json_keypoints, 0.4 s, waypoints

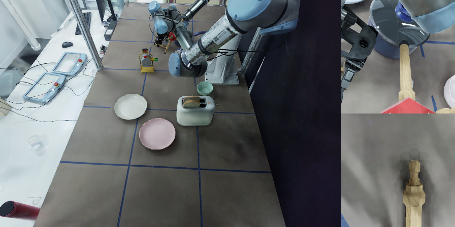R 519 -347 16, 16 -8 -98, 46 89 0, 40. L 393 -169 216, -39 -37 -84, -92 16 36, 65. Camera 371 1121 1008, 1 -57 -82, -100 -4 1
{"right": {"points": [499.6, -337.0, 134.2, 505.5, -373.4, 16.2, 532.9, -320.4, 16.3]}, "left": {"points": [440.6, -125.0, 316.8, 354.4, -162.3, 230.9, 432.3, -175.9, 200.4]}}

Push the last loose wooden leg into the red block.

{"right": {"points": [498.8, -335.0, 132.5, 504.3, -371.3, 14.4, 531.9, -318.1, 14.5]}, "left": {"points": [440.7, -125.1, 316.8, 373.0, -165.5, 223.7, 413.6, -172.6, 207.7]}}
